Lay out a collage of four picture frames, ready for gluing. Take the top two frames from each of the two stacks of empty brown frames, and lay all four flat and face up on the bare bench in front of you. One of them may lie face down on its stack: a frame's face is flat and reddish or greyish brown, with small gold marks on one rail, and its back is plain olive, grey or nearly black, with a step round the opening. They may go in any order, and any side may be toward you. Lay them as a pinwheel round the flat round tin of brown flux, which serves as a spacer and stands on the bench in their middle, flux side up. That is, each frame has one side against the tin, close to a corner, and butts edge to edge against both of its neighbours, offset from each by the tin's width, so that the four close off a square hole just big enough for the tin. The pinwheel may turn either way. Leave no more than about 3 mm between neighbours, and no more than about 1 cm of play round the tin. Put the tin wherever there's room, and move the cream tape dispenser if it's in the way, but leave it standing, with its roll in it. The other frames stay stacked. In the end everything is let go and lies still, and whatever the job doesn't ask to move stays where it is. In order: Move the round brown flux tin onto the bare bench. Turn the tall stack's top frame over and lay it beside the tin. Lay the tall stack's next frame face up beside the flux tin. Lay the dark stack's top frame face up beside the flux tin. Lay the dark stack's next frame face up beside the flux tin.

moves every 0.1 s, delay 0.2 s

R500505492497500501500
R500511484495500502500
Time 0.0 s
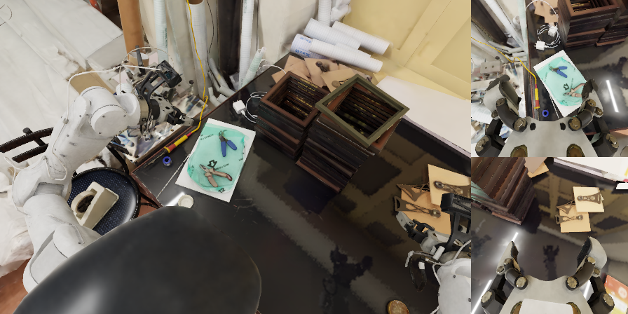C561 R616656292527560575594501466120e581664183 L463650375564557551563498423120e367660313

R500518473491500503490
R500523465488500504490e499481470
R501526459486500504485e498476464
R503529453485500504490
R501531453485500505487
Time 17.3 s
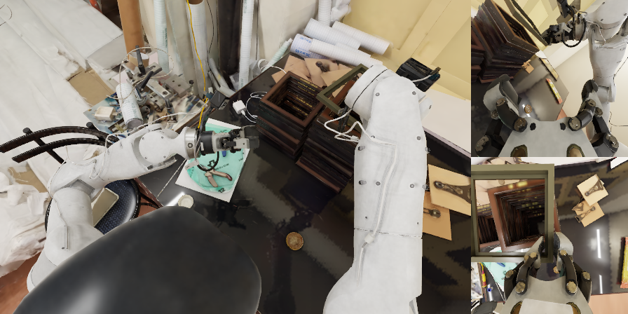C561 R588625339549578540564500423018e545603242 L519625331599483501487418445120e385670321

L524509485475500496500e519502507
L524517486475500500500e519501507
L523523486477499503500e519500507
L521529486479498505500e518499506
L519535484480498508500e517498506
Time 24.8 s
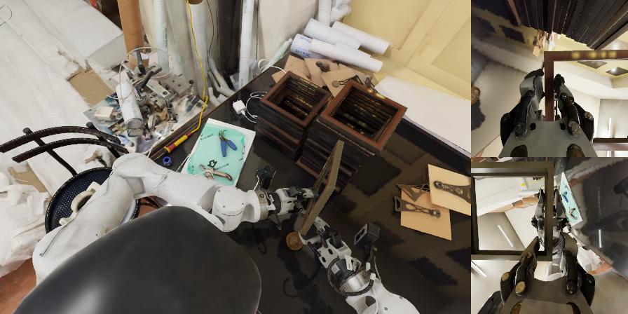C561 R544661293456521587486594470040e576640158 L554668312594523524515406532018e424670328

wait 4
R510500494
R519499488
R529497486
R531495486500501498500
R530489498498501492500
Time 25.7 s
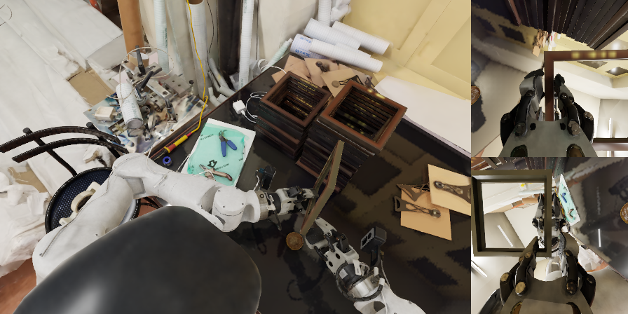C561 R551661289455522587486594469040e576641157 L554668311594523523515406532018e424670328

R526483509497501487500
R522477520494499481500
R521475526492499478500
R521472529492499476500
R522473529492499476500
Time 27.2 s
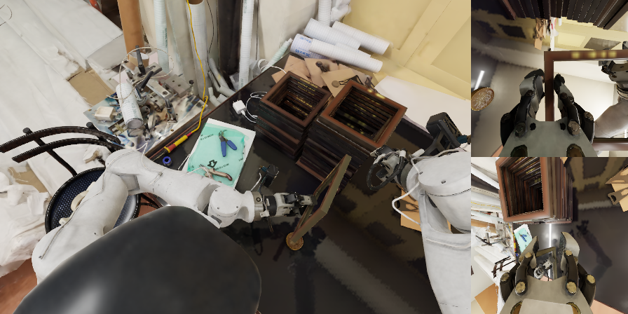C561 R587631325514577563569538438040e564597209 L552671306598520509519402507018e418666330

R520489531492500479500 L493512488519515501490
R518492528493500482500e476513547 L493512489519515501490
R514496522495500487500e483516538 L493511489518515501490
R508498518497500491500 L494511489518515501490
R505499508498500495500 L494511489518515501490
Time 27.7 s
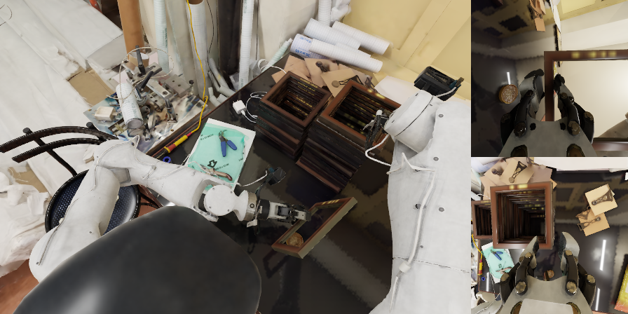C561 R597626340541575553577503436040e550597232 L549676297596523484516408465018e413657333

R502500502 L494510489518515501490
L494510489519516500490
L494510489519516500490
L494511489518515501490
L494510487518515501490
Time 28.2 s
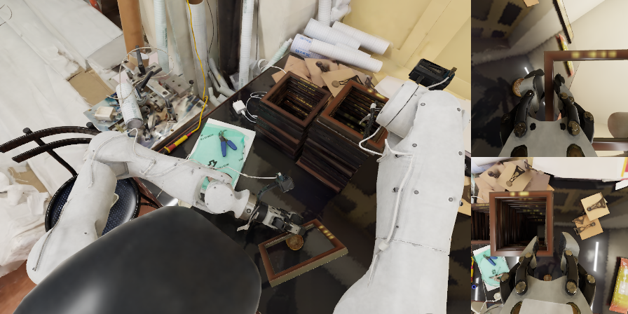C561 R597625342543574552577500436040e548599237 L545681290589531467503423436018e414650335

L494510487518516500490
L494510487519516500490
L494511488519515501490
L494509487518516501490
L494509488518516500490
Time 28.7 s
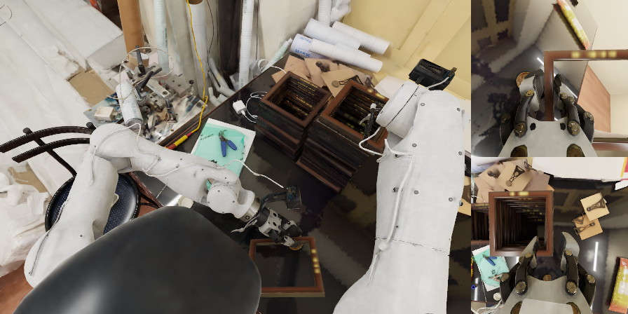C561 R598625341543574552577500436040e548599237 L542686282577546456482449416018e419643335

L495510488519516500490
L494511487519516501490
L494510487518516501490
L494509488517516501490
L495509488517515500490
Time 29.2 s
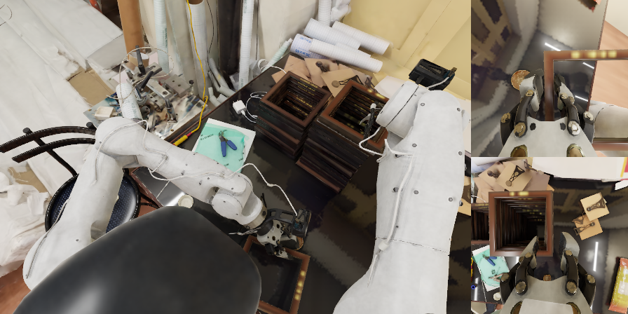C561 R598625341543574552577500436040e548599237 L538692274561564453453480414018e428634334

L496508491515512500490
L495507491512510501490
L496505494508508500490
L498503495506506500490
L499502499503502500490
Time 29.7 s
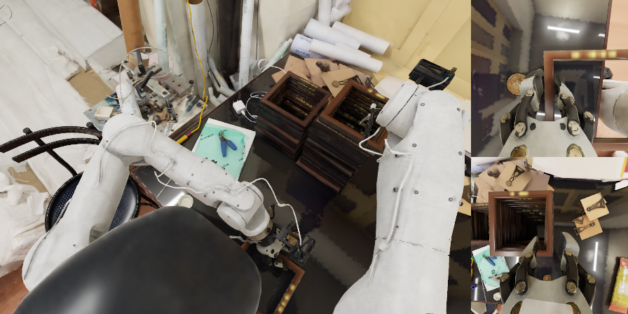C561 R598625341543574552577500436040e548599237 L536695270552573457438498421018e434629333

hold
hold
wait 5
R503508504 L511503497
R506515507 L521505494
R506522509 L528507491
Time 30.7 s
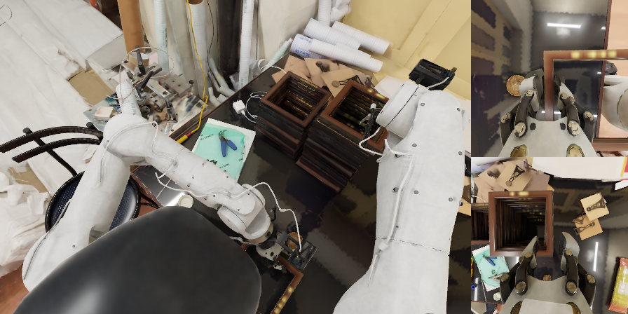C561 R598626342543574552577500436040e548600238 L537696269552574458437500422018e438628331

R506525510 L532507491500501501490
R504522508 L533507489
R502517505 L533507490
R500514502 L530508491
R499514501 L528508492
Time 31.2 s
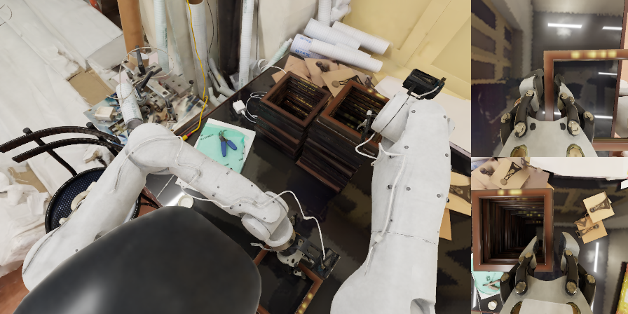C561 R601636346543574552577500436040e550605240 L553700265551575458436500423018e451631326

R498509501500499501460 L517511495
R498503501500499501460 L507515497
R498501501500500501473 L501513502
R498500501500500500482 L499507504
R497489500500500500482 L499502506
